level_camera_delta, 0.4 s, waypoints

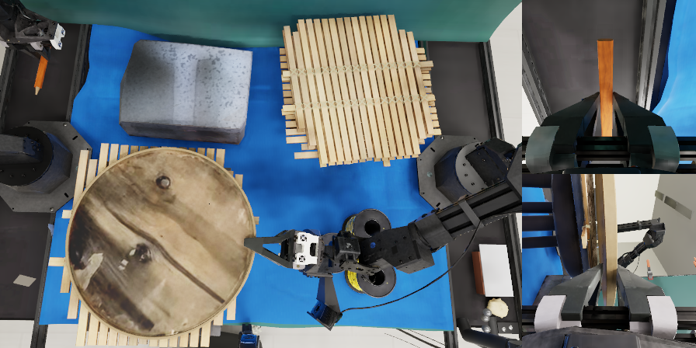R 13 578 18, -99 -9 8, 9 -100 -1, 10. L -457 723 443, 0 100 -1, 100 0 -5, 12. Camera 791, 5 97 23, 100 -5 0

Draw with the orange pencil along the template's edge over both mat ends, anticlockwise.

R497489496499499502490 L500498502501500500488
